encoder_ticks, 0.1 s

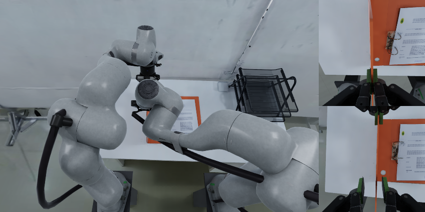R joints 32 -12 23 -131 -10 135 58, 344 125 318, 32 10 -94, 7 -99 -9, 36. L joints -40 8 22 -110 -7 103 -17, 488 121 267, -24 1 -97, 3 -100 -2, 4. Camera -94 47 1144, 47 1 -88, 2 -100 0
2414,1909,2305,554,1936,3588,2712,36,1593,2135,2303,798,1969,3215,1859,4

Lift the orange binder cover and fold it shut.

2406,1902,2315,563,1904,3560,2746,36,1593,2146,2305,824,1988,3203,1851,0
